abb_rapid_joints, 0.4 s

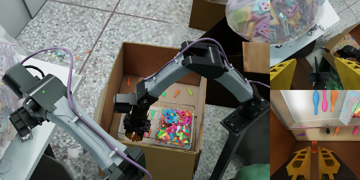R joints 54 131 80 -29 -13 109, 222 63 -71, -9 26 -96, -81 -58 -8, 14. L joints 12 78 98 -83 7 10, 277 349 303, 46 -2 -89, 0 -100 2, 93. Camera -279 463 1094, 47 -38 -80, -63 -78 0
T_ROB_R: MoveAbsJ [54.1,131.3,79.9,-29.3,-12.9,109.3], vmax, fine, tool0;
T_ROB_R: g_MoveTo 13.6;
T_ROB_L: MoveAbsJ [12.2,77.6,97.8,-83.3,6.8,10.4], vmax, fine, tool0;
T_ROB_L: g_MoveTo 93.0;

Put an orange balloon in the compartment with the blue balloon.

T_ROB_R: MoveAbsJ [45.5,127.5,78.6,-33.5,-12.2,101.3], vmax, fine, tool0;
T_ROB_R: g_MoveTo 0.0;
